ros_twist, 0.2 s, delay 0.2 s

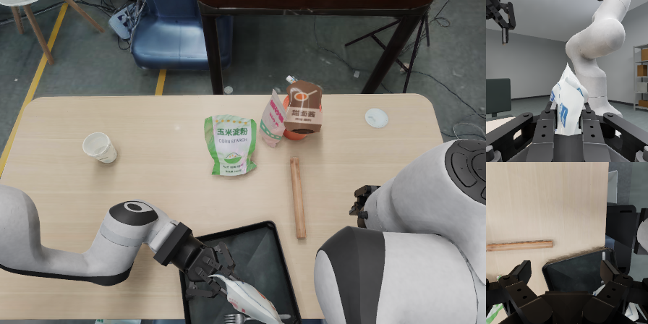R 335 -245 320, 0 -1 -100, -100 -3 0, 85. L 236 -22 187, -50 -84 21, -86 50 -2, 21. Camera 230 -49 882, 39 4 -92, 7 -100 -1

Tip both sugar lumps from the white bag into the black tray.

right_twist: {linear: {x: 0.000, y: 0.000, z: 0.000}, angular: {x: 0.00, y: 0.00, z: 0.00}}
right_gripper: {position: 0.085}
left_twist: {linear: {x: 0.021, y: -0.002, z: -0.015}, angular: {x: 0.01, y: 0.19, z: 0.12}}
left_gripper: {position: 0.021}
